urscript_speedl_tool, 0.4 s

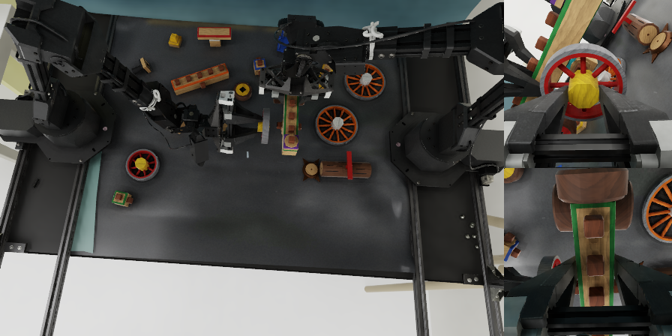R 98 663 355, 1 100 7, 100 -1 -7, 31. L 24 699 305, 100 1 -6, -4 85 -52, 27. Camera 811, 1 96 27, 100 -1 0

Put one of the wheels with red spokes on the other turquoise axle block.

speedl(in_tool([0.000, 0.000, 0.000, 0.00, 0.00, 0.00]), a=5) # right
rq_move(255) # right
speedl(in_tool([-0.001, -0.003, 0.002, 0.01, -0.03, -0.74]), a=5) # left
rq_move(255) # left
